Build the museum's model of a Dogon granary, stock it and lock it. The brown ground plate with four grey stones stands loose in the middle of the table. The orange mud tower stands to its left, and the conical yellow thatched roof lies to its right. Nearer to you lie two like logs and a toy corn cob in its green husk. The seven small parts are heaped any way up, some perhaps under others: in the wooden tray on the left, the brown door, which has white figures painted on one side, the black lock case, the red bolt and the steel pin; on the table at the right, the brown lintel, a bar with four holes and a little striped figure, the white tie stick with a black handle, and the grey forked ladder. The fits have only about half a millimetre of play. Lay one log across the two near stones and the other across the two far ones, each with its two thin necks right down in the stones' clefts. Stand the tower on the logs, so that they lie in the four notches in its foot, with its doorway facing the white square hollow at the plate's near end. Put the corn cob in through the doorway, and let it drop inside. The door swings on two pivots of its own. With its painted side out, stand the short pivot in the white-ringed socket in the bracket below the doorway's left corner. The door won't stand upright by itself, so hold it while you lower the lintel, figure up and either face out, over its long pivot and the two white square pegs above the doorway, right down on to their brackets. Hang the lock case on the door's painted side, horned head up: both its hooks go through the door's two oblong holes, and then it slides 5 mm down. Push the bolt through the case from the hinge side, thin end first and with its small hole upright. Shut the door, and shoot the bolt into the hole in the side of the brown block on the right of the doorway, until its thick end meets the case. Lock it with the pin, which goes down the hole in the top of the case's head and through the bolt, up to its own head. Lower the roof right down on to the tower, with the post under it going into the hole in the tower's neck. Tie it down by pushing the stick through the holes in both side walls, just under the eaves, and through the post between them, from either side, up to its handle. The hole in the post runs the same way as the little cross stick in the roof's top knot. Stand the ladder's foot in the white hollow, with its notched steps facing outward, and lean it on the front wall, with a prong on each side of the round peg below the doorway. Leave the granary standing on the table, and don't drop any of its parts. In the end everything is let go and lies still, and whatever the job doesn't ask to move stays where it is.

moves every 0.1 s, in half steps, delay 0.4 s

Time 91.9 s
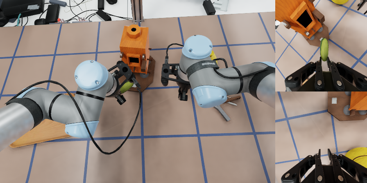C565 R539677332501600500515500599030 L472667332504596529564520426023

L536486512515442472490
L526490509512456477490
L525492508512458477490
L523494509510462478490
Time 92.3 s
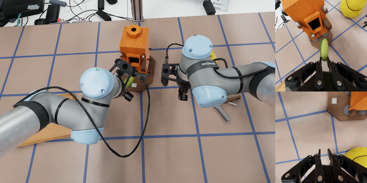C565 R539677332501600500515500599030 L477665334505593538582517446023

L521496509509466479490
L517502511507472484490
L512506514505480488490
L508510516504486492490
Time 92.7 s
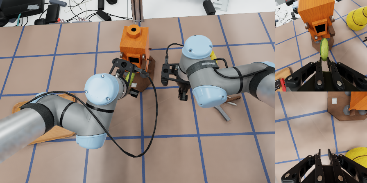C565 R539677332501600500515500599030 L481663335506589544593511465023

L506512516502490496490
L504512517502494496490
L504512517
L504512515500496497490
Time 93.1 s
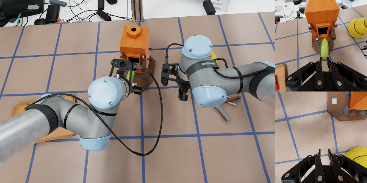C565 R539677332501600500515500599030 L483662336507587548597504477023

L503510513
L503510513
L502510512502496499490
L501508510
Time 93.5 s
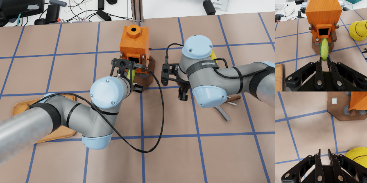C565 R539677332501600500515500599030 L484664338508587549598503480023

L501508510
L499508508
L499508508500498500490
L501508507500498500490
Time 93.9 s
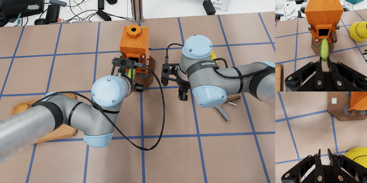C565 R539677332501600500515500599030 L485664340508587550598502481023

L501506507500496497490
L501506507
L501506507
L501506510
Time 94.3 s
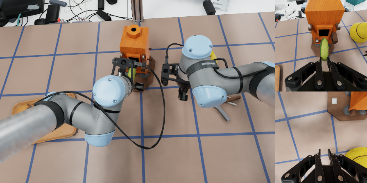C565 R539677332501600500515500599030 L485665341508586550598502482023

L501508510
L501508510
L499506508
L498506504
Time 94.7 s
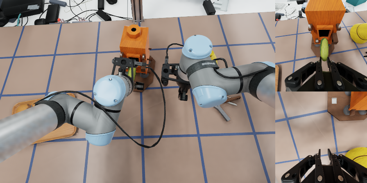C565 R539677332501600500515500599030 L485665341508586550599501483023

L498504504
L498504501
L498504501
hold
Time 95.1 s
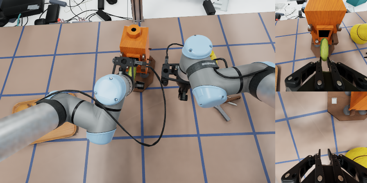C565 R539677332501600500515500599030 L486666342508586550599500484023

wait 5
L500500500
L501502502
L501504502497498500490
L503504503
L503504503
L502502506
L502500506
L501500507
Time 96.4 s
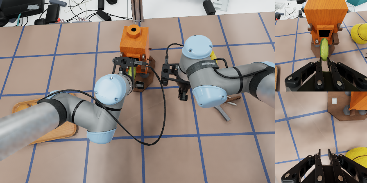C565 R539677332501600500515500599030 L486667343508586550599500484023

L501500507
L501500507
L502498509
L502498506
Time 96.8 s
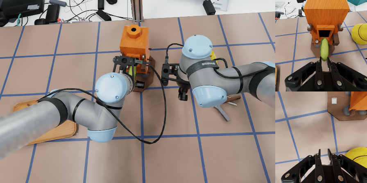C565 R539677332501600500515500599030 L486667343508587549599500485023

L502498506
L502498506
L501500507
L502500509
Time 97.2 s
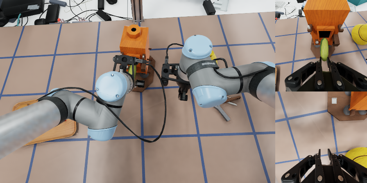C565 R539677332501600500515500599030 L486667344507587549599500485023

L502500509
L502500509
L502498509
L502498506
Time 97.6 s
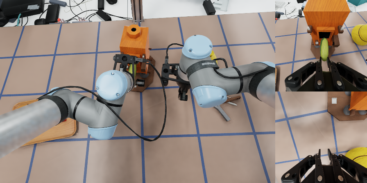C565 R539677332501600500515500599030 L486667345507587549599500485023

L502498506
L502498506
L501500507
L502500509
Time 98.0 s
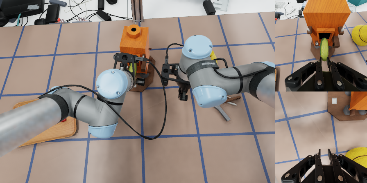C565 R539677332501600500515500599030 L486667346507587549599500485023

L502500509
L502498509
L502498509
L502498506
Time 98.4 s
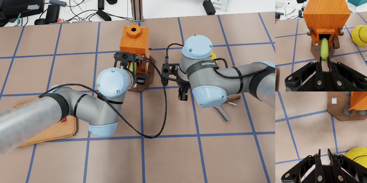C565 R539677332501600500515500599030 L486666347507587549599500485023

L502498506
L502500506
L501500507
L501500507
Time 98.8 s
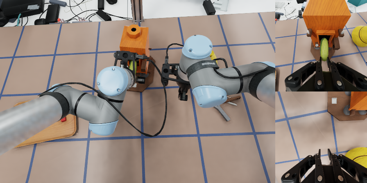C565 R539677332501600500515500599030 L486666348507587549599500485023

L501500507
L502498509
L502498509
L501498507
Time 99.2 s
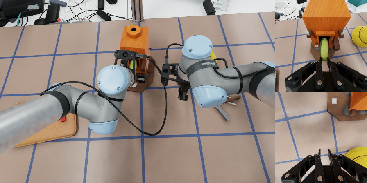C565 R539677332501600500515500599030 L487666349507587549599500485023

L501498507
L502500506
L502500506
L504500507
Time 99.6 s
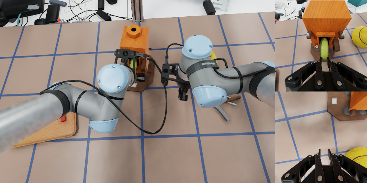C565 R539677332501600500515500599030 L487666350507587549599500485023

L502498509
L502498509
L502498509
L501500507
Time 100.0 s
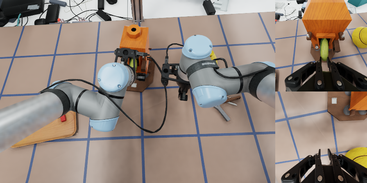C565 R539677332501600500515500599030 L487666350507587549599500485023

L502500506
L501500507
L501498507
L501498507
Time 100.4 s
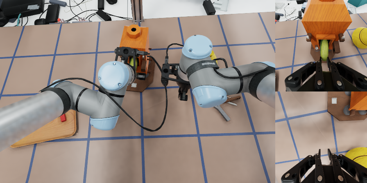C565 R539677332501600500515500599030 L487666351507587549599500485023

L502498509
L502498509
L502500509
L502500506
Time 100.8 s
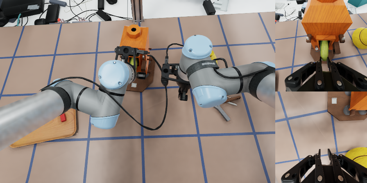C565 R539677332501600500515500599030 L487665352507587549599500485023

L502500506
L502500506
L502498506
L501498507
